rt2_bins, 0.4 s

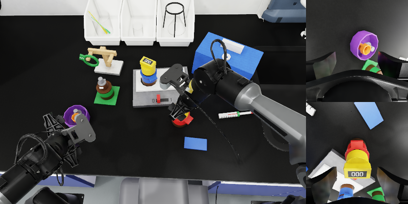R 297 -55 120, 17 19 -97, -75 66 0, 79. L 205 306 98, 56 22 -80, 69 42 60, 78. Camera -9 4 697, 48 6 -87, 4 -100 -4

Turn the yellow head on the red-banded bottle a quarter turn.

0 128 130 119 130 127 128 39 128 128 128 128 128 128 20
